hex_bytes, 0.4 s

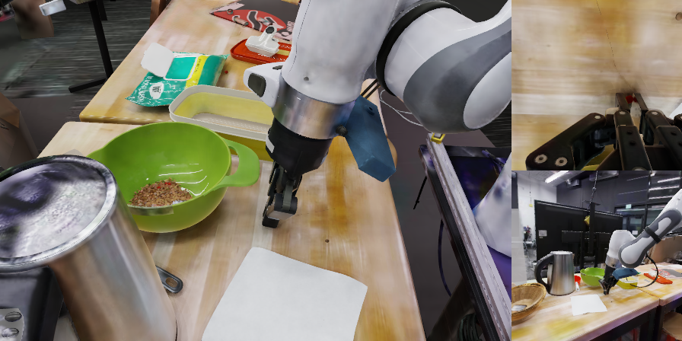R 22 425 399, -22 98 1, -7 -1 -100, 11. Camera 439, 0 65 76, 100 0 0

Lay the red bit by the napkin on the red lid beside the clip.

7FF8006FB8057FD807FFF
